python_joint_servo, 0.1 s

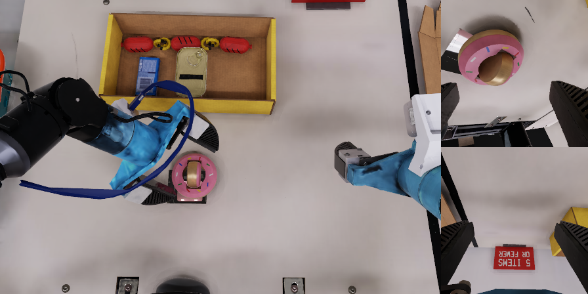R joints 4 60 -43 0 45 1, 273 -266 287, 54 4 -84, -7 100 0, 95. L joints -24 101 -64 -41 57 -41, 259 27 214, -11 -55 -82, 67 -65 35, 95. Camera 122 -29 834, 27 1 -96, 0 -100 -1
right.servo_j([0.064, 1.056, -0.746, 0.000, 0.779, 0.009])
right.gripper.move(0.095)
left.servo_j([-0.421, 1.763, -1.116, -0.718, 1.001, -0.723])
left.gripper.move(0.095)

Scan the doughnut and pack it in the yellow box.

right.servo_j([0.069, 1.057, -0.752, -0.005, 0.776, 0.020])
right.gripper.move(0.096)
left.servo_j([-0.509, 1.723, -1.161, -0.557, 0.976, -0.576])
left.gripper.move(0.096)
